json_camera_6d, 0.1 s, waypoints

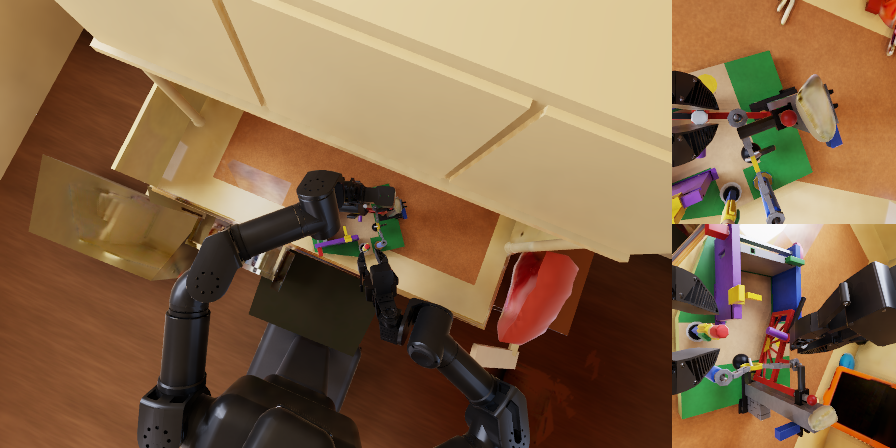R 98 91 956, -14 -61 78, 98 -19 2, 32. L 83 -52 993, 34 13 93, -14 99 -9, 13. Camera 1126, 0 -12 -99
{"right": {"position": [0.098, 0.091, 0.956], "rotation": [-0.136, -0.767, -0.627, 0.981, -0.194, 0.025], "gripper": 0.032}, "left": {"position": [0.083, -0.052, 0.993], "rotation": [0.930, 0.103, -0.353, -0.143, 0.986, -0.088], "gripper": 0.013}}

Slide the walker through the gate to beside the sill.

{"right": {"position": [0.098, 0.091, 0.956], "rotation": [-0.137, -0.770, -0.623, 0.980, -0.199, 0.031], "gripper": 0.032}, "left": {"position": [0.084, -0.055, 0.992], "rotation": [0.922, 0.119, -0.369, -0.160, 0.983, -0.084], "gripper": 0.000}}
